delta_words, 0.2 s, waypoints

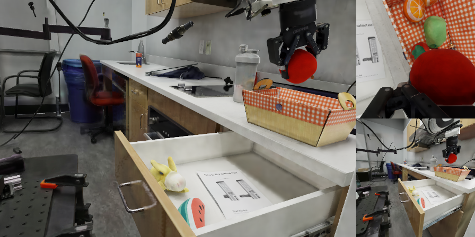R 298 37 591, 30 93 19, 93 -33 17, 69. Camera 207, 2 28 96, 100 -6 0

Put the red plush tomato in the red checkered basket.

R right 48 down 12 away 19 tipaway 2 cw 5 close 40
